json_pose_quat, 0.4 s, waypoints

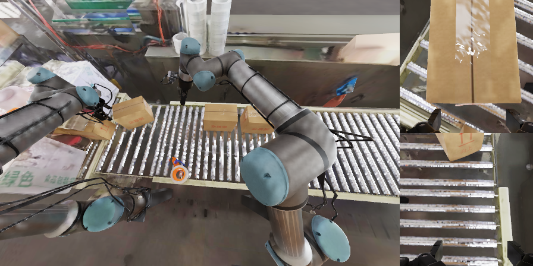R 609 185 179, 0 25 -97, 100 1 0, 88. L 497 648 141, 6 -14 -99, -90 -44 1, 88. Camera 148 27 740, 39 6 -92, 8 -100 -4
{"right": {"position": [0.609, 0.185, 0.179], "rotation": [0.090, -0.699, -0.704, -0.089], "gripper": 0.088}, "left": {"position": [0.497, 0.648, 0.141], "rotation": [0.043, 0.847, -0.526, 0.063], "gripper": 0.088}}

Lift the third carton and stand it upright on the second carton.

{"right": {"position": [0.609, 0.185, 0.166]}, "left": {"position": [0.502, 0.640, 0.120], "rotation": [0.043, 0.847, -0.527, 0.065]}}
